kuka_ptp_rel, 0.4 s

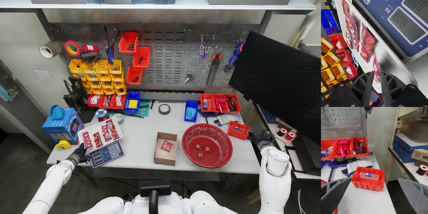R joints -143 -30 176 -104 74 59 4, 397 -638 260, 84 -28 -47, -32 -95 0, 77. L joints -127 -29 153 -110 14 -12 3, 452 480 120, 85 -10 -51, -43 42 -80, 8. Camera -126 -18 1120, 67 -3 -74, -6 -100 -2

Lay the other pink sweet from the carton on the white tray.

L: PTP_REL {A1 0.11, A2 0.00, A3 -0.12, A4 0.13, A5 -0.05, A6 -0.19, A7 -0.01}
L: GRIP(37.7)
